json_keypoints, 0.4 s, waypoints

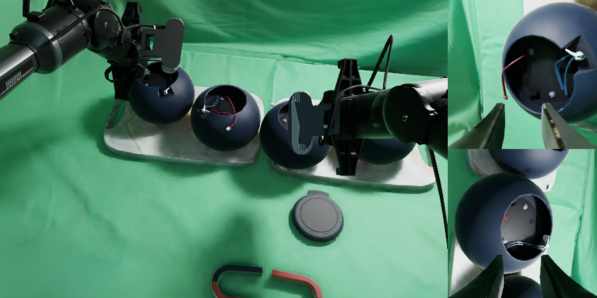R 432 -66 174, 57 31 -76, 77 14 63, 27. L 522 259 167, 60 -4 -80, -80 -2 -60, 27. Camera 18 17 615, 59 11 -80, 18 -98 0
{"right": {"points": [363.5, -103.2, 265.1, 413.9, -69.0, 159.0, 449.7, -62.7, 188.4]}, "left": {"points": [449.4, 263.8, 262.4, 503.0, 259.0, 152.5, 540.6, 259.8, 180.9]}}

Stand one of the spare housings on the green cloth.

{"right": {"points": [425.6, -67.7, 261.0, 468.4, -44.9, 148.8, 501.8, -27.2, 174.5]}, "left": {"points": [479.5, 256.5, 258.6, 527.6, 253.7, 146.3, 565.9, 250.3, 172.4]}}
